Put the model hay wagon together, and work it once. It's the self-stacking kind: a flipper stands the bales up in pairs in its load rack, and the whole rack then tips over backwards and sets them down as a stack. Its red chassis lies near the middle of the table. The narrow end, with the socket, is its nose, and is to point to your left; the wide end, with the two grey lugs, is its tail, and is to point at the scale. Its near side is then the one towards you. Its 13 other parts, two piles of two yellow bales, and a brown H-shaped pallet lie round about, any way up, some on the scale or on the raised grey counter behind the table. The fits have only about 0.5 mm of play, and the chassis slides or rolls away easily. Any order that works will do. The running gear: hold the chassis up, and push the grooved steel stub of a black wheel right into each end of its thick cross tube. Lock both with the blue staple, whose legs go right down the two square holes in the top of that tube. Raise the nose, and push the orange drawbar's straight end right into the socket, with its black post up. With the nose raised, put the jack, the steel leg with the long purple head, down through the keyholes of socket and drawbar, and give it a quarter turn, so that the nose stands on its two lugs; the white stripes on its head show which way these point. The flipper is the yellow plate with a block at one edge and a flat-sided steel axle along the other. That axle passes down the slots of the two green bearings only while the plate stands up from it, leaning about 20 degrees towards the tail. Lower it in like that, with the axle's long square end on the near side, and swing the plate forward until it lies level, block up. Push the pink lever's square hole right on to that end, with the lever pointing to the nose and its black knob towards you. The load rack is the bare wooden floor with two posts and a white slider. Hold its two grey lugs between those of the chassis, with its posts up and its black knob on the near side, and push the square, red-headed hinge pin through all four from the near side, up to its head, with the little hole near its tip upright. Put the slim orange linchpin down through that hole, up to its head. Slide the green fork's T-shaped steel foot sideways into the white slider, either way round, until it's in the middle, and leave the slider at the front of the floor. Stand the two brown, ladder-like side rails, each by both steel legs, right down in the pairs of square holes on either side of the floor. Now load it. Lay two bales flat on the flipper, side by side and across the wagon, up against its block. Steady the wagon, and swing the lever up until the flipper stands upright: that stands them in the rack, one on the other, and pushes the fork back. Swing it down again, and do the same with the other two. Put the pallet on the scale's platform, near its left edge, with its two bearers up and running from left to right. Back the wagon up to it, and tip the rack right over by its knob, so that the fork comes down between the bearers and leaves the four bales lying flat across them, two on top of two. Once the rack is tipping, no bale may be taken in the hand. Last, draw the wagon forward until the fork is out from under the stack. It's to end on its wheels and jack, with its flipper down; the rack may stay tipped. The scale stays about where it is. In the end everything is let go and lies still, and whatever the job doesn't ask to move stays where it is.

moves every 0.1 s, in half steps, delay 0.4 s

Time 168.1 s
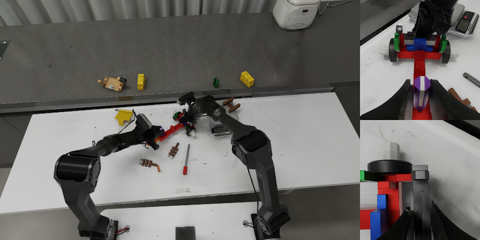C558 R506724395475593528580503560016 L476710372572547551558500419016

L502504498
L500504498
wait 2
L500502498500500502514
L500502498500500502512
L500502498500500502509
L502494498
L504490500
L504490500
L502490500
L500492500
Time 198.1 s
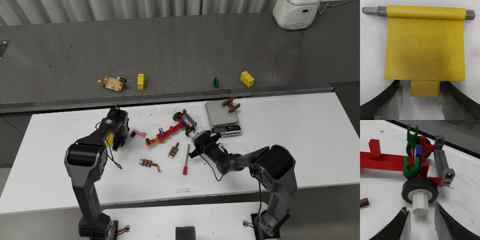C558 R513722369456551574580484559024 L429729367483598504520500598038

R483506525504500504500 L512458499494520500500
R487498517504500504500 L508474500492530500500
R491492514504500504500 L504484500490534500500
R494488510506500504500 L502490500490538502500
R494486510506500504500 L500492500490540502500
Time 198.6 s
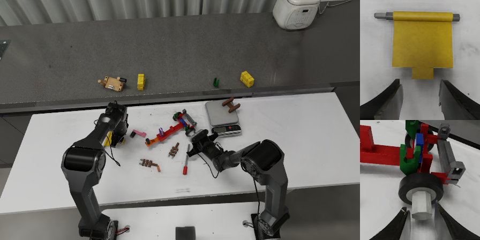C558 R510728374456552573579485559024 L429719367482598504524501597038

R494486508504500502475 L500496500490540502500
R494488508504500502475 L498496500490540502500
R494488508504500502481 L498496500490540502500
R494488506502500502481 L498496500490540502500
R496490506502500502481 L498496502490542502500
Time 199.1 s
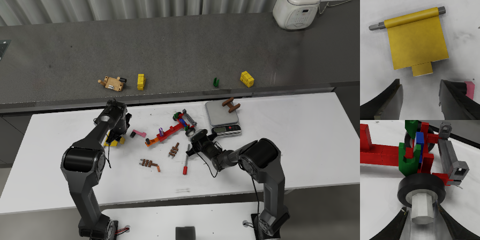C558 R510729374456551573580485559020 L430717367482598502550507586038

R496490506 L498498502490542502500
R496490504 L496498502490540500500
R498492504 L496498502490540500500
R498492504 L496498504490540502500
R498492502 L496500504492540502500
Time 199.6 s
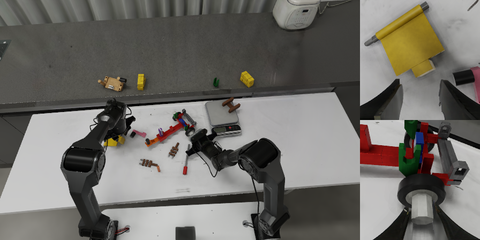C558 R510729375456552573580485559020 L429717366481598502573513567038

R498492502 L496502502492540502500
R498494502 L496502502490540502500
R498494502 L496502504490540502500
R498494502 L494502504490540502500
R498494502 L494502504490538502500
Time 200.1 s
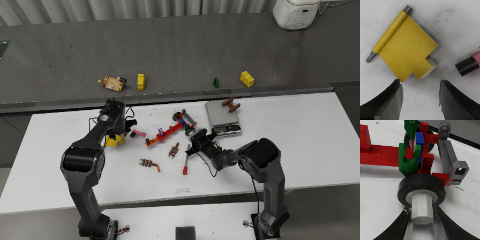C558 R510729375456552573580485559020 L428717366481598502589516542038

R498494502 L494502504490538502500
R500494502 L494504504490538502500
R498494502 L494504504490540502500
R498496502 L494504504490540502500
R500496502 L494504504490538502500
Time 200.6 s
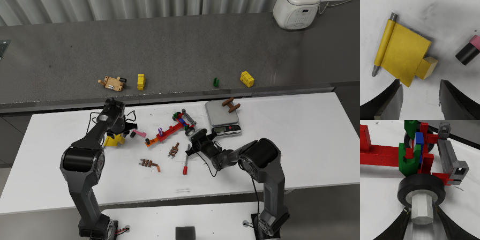C558 R510729375456551573580485559020 L427716366481598502597519513038

R500496502 L494504506492538502500
L494504506492538502500
L494504506492538502500
L494504506492538502500
L494504508492538502500
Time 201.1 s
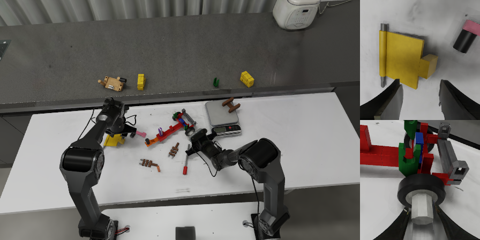C558 R510728375456551573580485559020 L426716366481598502597519484038

L494506508492538502500
L494504508492538502500
L494504508492536502500
L494504510492536502500
L494506510494536502500
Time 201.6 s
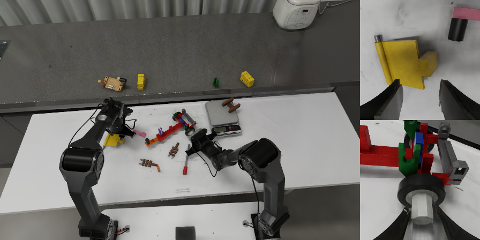C558 R510728375456551573580485559020 L426716367481598502588518457038

L494506510494536502500
L494506508492536502500
L494506510492536502500
L494506510494536502500
L494504510494536502540
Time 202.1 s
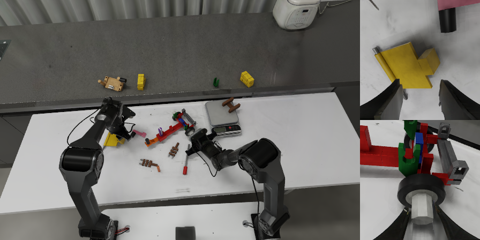C558 R510728375456551573580485559020 L425716367481598502575516436038

L496504510494536500540
L496504510494536500540
L495504512494536500524
L497504512494536500511
L497506512494536500500
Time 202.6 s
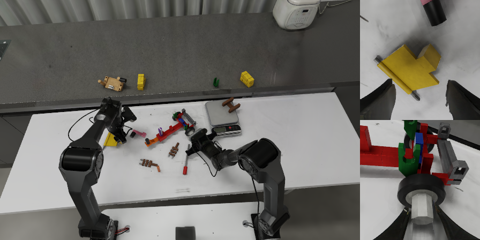C558 R510728375455551573580485559020 L424716368480598503554513417072

L497506512494536500500
L497506512496536500500
L497506514496536500500
L497508512496536500500
L496508510494536502500
